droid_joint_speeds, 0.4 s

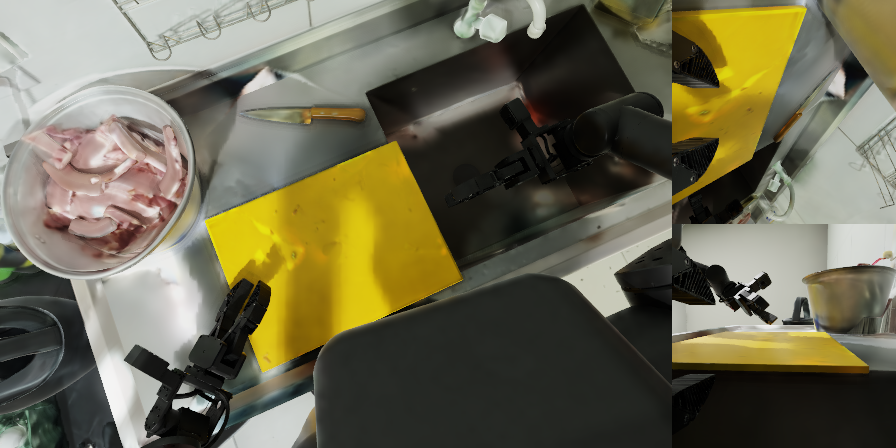R joints -5 -66 39 -81 -79 50 74, 224 -243 40, 0 99 -11, 1 -11 -99, 62. L joints 62 21 19 -133 52 24 -37, 213 174 68, 65 -70 -30, -34 -62 70, 46. Camera 159 34 780, 14 -6 -99, -39 -92 0

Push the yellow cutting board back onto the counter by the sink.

[0.01, -0.01, 0.00, -0.01, 0.00, 0.00, 0.00, 0.40, 0.00, 0.00, 0.00, 0.00, 0.00, 0.00, 0.00, 0.58]
